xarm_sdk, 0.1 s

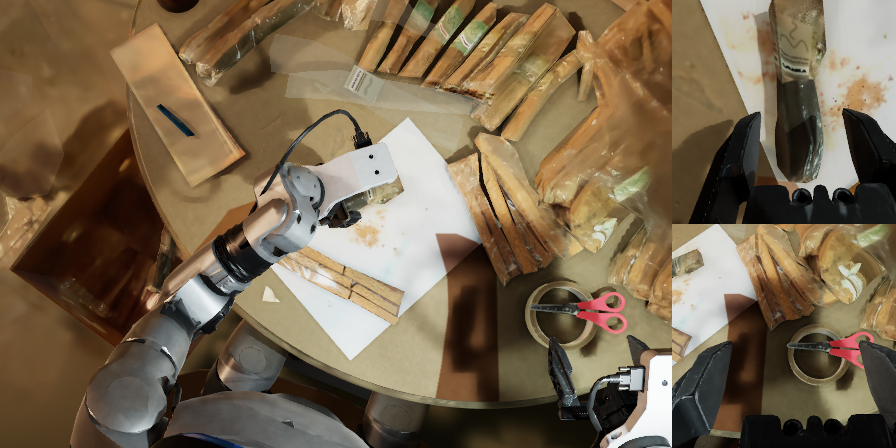R 240 -278 192, 72 33 -61, 37 -93 -7, 84. L 332 41 46, 31 -34 -89, -73 -68 1, 54. Camera 148 -12 858, 17 7 -98, 36 -93 0
right.set_servo_cartesian([240.0, -278.1, 191.9, -173.2, -52.1, 16.4])
right.set_gripper_position(850)
left.set_servo_cartesian([331.7, 40.8, 46.4, 179.6, -27.5, -47.0])
left.set_gripper_position(549)

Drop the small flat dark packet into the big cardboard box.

right.set_servo_cartesian([240.0, -278.1, 192.0, -173.3, -52.1, 16.4])
left.set_servo_cartesian([331.3, 42.4, 20.9, 179.6, -27.4, -46.8])
left.set_gripper_position(547)
